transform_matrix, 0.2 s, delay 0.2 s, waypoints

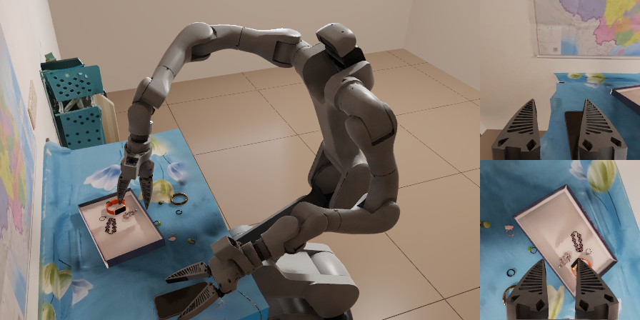R 463 -120 67, 20 3 -98, 90 -40 17, 80. L 423 336 95, 93 0 -38, 0 -100 0, 119. Base. Camera 525 1131 1060, -27 -78 -56, -94 33 0
right matrix: 0.388 0.901 0.196 0.463 0.916 -0.401 0.031 -0.120 0.106 0.167 -0.980 0.067; gripper: 0.080
left matrix: 0.377 0.005 0.926 0.423 0.001 -1.000 0.005 0.336 0.926 -0.001 -0.377 0.095; gripper: 0.119
base: 0.000 0.000 0.000

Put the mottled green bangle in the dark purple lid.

right matrix: 0.426 0.890 0.164 0.443 0.900 -0.435 0.021 -0.125 0.090 0.139 -0.986 0.064; gripper: 0.081
left matrix: 0.387 0.008 0.922 0.424 0.004 -1.000 0.007 0.336 0.922 0.001 -0.387 0.095
base: 0.000 0.000 0.001
